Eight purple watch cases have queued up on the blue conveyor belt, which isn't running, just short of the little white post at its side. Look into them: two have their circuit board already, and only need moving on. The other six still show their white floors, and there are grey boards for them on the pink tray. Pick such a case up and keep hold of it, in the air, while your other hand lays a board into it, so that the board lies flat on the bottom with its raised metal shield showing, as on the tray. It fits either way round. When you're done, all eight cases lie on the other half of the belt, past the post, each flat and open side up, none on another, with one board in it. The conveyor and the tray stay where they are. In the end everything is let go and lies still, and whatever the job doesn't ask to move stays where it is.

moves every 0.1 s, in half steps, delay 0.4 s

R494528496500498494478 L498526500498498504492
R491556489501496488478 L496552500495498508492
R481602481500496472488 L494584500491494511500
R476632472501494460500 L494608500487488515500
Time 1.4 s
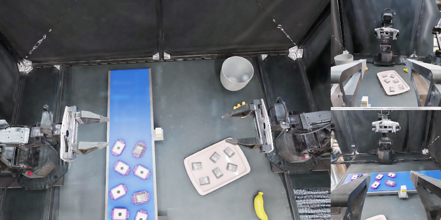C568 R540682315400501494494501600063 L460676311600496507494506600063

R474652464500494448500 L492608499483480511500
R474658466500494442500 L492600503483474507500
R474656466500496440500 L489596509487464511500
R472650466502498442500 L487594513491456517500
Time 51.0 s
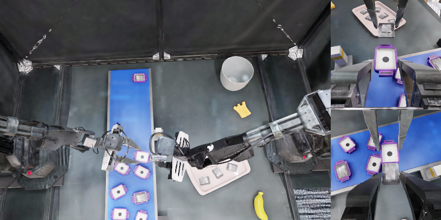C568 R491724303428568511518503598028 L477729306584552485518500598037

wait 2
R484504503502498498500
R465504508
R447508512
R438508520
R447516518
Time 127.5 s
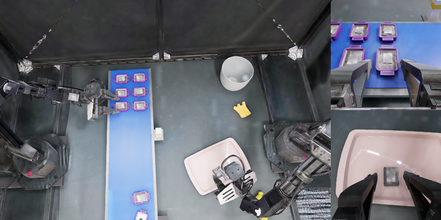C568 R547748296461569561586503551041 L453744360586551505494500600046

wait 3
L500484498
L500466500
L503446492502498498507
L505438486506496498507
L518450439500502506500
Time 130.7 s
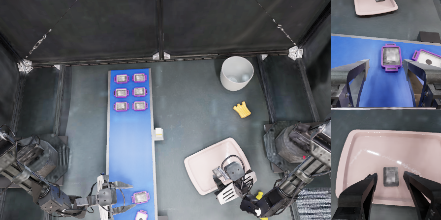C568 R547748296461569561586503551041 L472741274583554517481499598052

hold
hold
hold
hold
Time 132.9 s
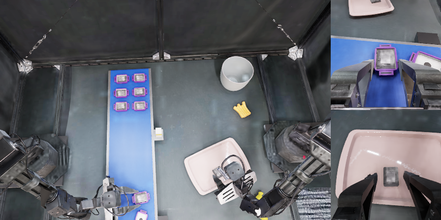C568 R547748296461569561586503551041 L476745273585551515482500598037

L498504504
L498504504
L498504504
L498504504
L498504504
L498504504
L498504504
L498504504
L498504504
L498504504
L498504504
L498486504
L498468504
L499442510500502498490
L501422512498506494490
L496432560500500506490
L491450606503492518490
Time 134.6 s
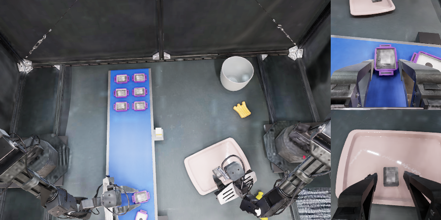C568 R547748296461569561586503551041 L476744274584552516481500598037

L489472634498496528490
L489486634492504532490
L489494624484514521490
L492494612479520509490
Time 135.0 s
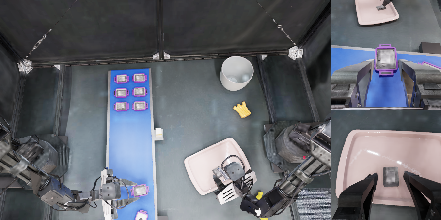C568 R547748296461569561586503551041 L476735281582555517481498598037

L491494604482526495490
L491492604489526483490
L496488618494512468490
L499488632499496460490
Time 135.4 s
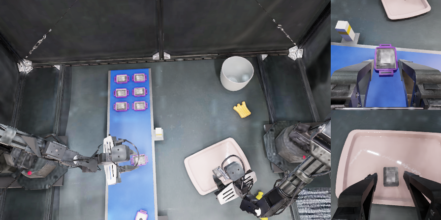C568 R547748296461569561586503551041 L474733306572569512484499599037

L500508618502492468490
L499526600504490478490
L502540554501496488490
L506544525498502494490
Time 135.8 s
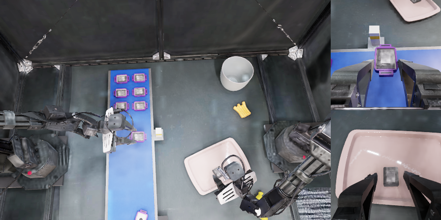C568 R547748296461569561586503551041 L472732328578562501498501600037

L510542505498504496490
L510540499
L512520497
L510504497
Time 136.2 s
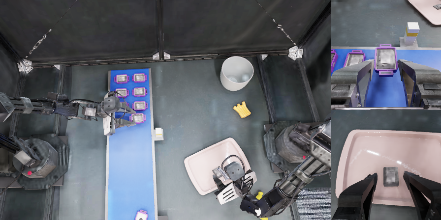C568 R547748296461569561586503551041 L471738344584553506492500600037

L508498497500502496514
L506498494500502498510
L506498494500502498506
L507496492
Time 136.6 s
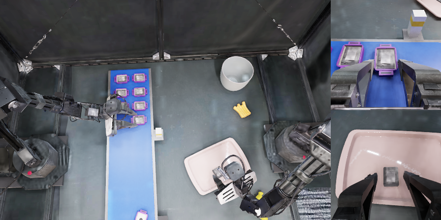C568 R547748296461569561586503551041 L471745345585553506493501600037

L507498492
L506498494
L506498494
L504498494
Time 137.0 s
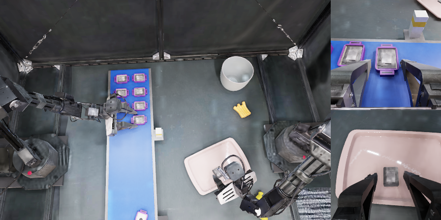C568 R547748296461569561586503551041 L471745345585552506492502600046

hold
hold
hold
hold
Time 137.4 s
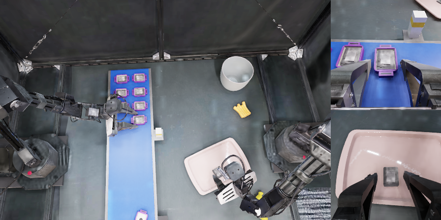C568 R547748296461569561586503551041 L472745345585552505493501600046

L500482502
L500464502
L500444494502496500506
L501436486504494500506
L504450436495494510500
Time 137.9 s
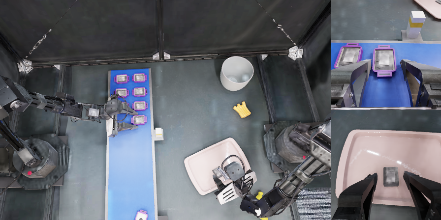C568 R547748296461569561586503551041 L472745344585552505494501600046

L502468392484492521500
L501488366480484535500
L497498367481476541500
L496504385489464541500
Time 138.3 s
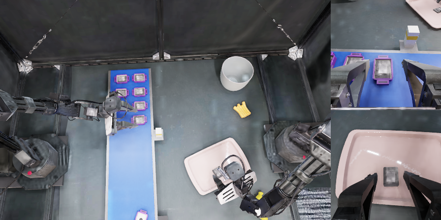C568 R547748296461569561586503551041 L473735342584553508490502599052

L501496434496470526500
L506490446508468523500
L508490440515450521500
L504496412518438523500
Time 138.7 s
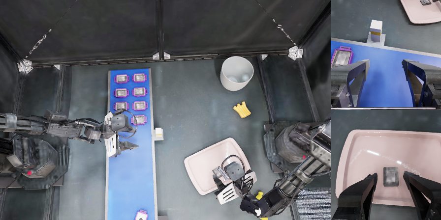C568 R547748296461569561586503551041 L473735317568573509474513596052

L505492400527432512500
L505492402534428502500
L506490388539430489500
L507488374540434479500
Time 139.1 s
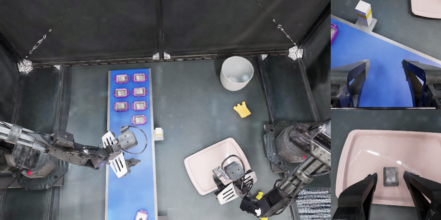C568 R547748296461569561586503551041 L473735307554580526451505587052

L506488360536446474500
L506488356532456474500
L507500372524468478500
L506512388519474481500
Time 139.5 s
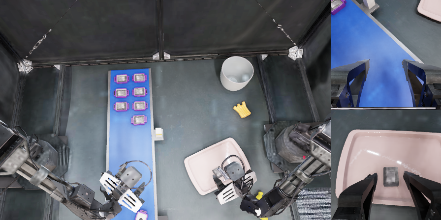C568 R547748296461569561586503551041 L475735287535573559419492558052

L505512422513482485500
L504510446509488489500
L506498474505492492500
L505488492504494494500
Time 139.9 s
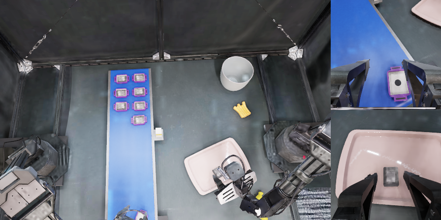C568 R547748296461569561586503551041 L476738259526556578406496534052

L504482500502496494500
L504480504502498494500
L504482504
L504482504502498494500
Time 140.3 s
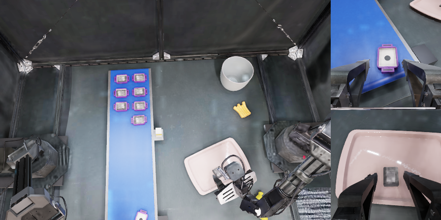C568 R547748296461569561586503551041 L476742252524553581405498530052

L502484504
L502486502
L502490500
L502490500
